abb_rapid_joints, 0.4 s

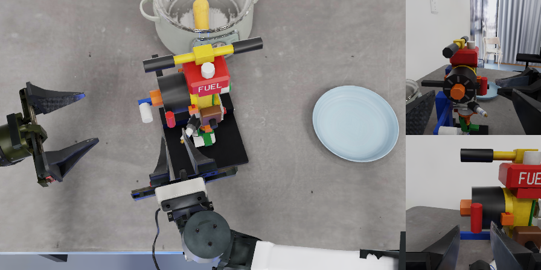R joints 74 93 51 48 60 -4, 270 47 264, 97 23 1, 23 -97 -1, 30. L joints 12 65 41 34 82 -10, 285 182 317, 33 -94 2, -95 -33 1, 80. Camera 2 6 878, 41 -1 -91, -2 -100 0
T_ROB_R: MoveAbsJ [74.1,93.0,51.0,47.8,59.8,-4.3], vmax, fine, tool0;
T_ROB_R: g_MoveTo 29.7;
T_ROB_L: MoveAbsJ [11.9,65.2,41.2,34.5,82.3,-9.6], vmax, fine, tool0;
T_ROB_L: g_MoveTo 80.0;

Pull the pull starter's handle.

T_ROB_R: MoveAbsJ [78.9,90.6,47.7,49.7,65.1,-6.2], vmax, fine, tool0;
T_ROB_R: g_MoveTo 31.1;
T_ROB_L: g_MoveTo 80.1;
